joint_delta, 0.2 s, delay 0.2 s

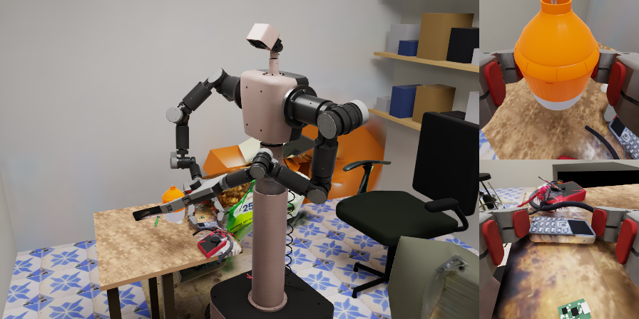R joints -47 72 -46 -47 62 -51 5, 283 -62 25, 28 90 -34, 95 -31 -3, 76. L joints -80 -105 142 -114 5 58 14, 458 -42 174, 51 -72 -47, -83 -56 -3, 73. Torso joints 51. Base. Camera 1028 1384 912, -50 -80 -34, -85 53 0

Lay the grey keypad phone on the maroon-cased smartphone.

R564440486374522521452492 L500500500500500500500499 B500500500
